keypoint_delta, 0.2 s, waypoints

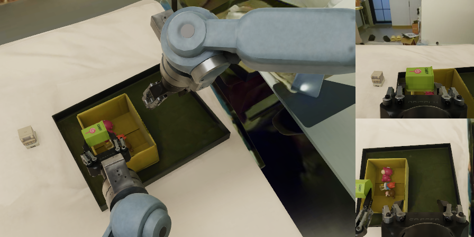R -27 661 473, -17 94 30, 87 0 49, 70. L -188 738 422, -43 43 80, 89 2 46, 52. Camera 892, 0 84 54, 100 0 0

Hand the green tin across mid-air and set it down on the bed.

R529496513504500504497499499 L462503490466502480538503519
